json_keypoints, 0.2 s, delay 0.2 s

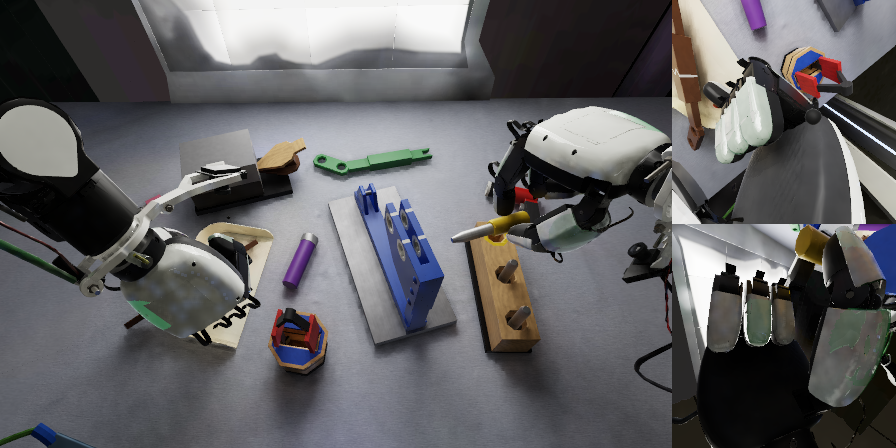R 414 -147 135, -9 79 -60, -97 -21 -13, 14, tips 47 91 67, 47 52 70, 23 73 8, 36 71 -7, 49 71 -22. L 413 212 70, 40 40 -83, -54 -62 -56, 32, tips 27 -102 76, 27 -42 79, 18 -73 13, 35 -70 1, 50 -70 -13. Camera 166 30 500, 57 2 -82, -2 -100 -4
{"right": {"points": [424.0, -242.6, 207.3, 430.1, -143.7, 137.5, 397.2, -150.7, 132.9], "thumb": [47.4, 91.0, 67.2], "index": [47.2, 51.6, 70.2], "middle": [23.2, 72.7, 8.4], "ring": [36.3, 71.4, -7.3], "little": [49.0, 71.2, -21.7]}, "left": {"points": [364.5, 164.8, 169.3, 398.6, 196.2, 55.6, 426.9, 228.6, 85.0], "thumb": [27.3, -102.3, 76.1], "index": [27.5, -42.5, 79.1], "middle": [17.8, -73.2, 12.6], "ring": [34.7, -70.1, 1.2], "little": [50.4, -70.4, -13.2]}}

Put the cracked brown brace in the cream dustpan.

{"right": {"points": [424.0, -242.7, 207.1, 423.3, -145.3, 136.3, 404.0, -149.4, 133.6], "thumb": [47.5, 91.7, 67.3], "index": [47.2, 51.3, 70.4]}, "left": {"points": [396.1, 169.3, 199.9, 420.8, 193.0, 81.2, 440.6, 240.4, 109.2], "thumb": [27.4, -101.9, 76.1], "index": [27.5, -42.8, 79.0]}}
